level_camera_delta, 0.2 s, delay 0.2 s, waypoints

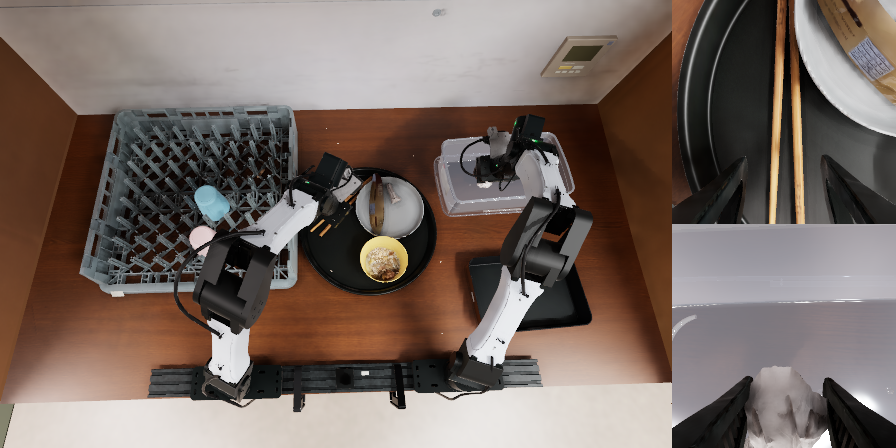R 415 872 488, -2 94 35, 100 -1 7, 50. L 1 862 379, 22 93 30, 74 4 -67, 49. Camera 919, 0 93 36, 100 0 0

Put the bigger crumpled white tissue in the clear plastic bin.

R496493506503497502517 L503493507501500496499
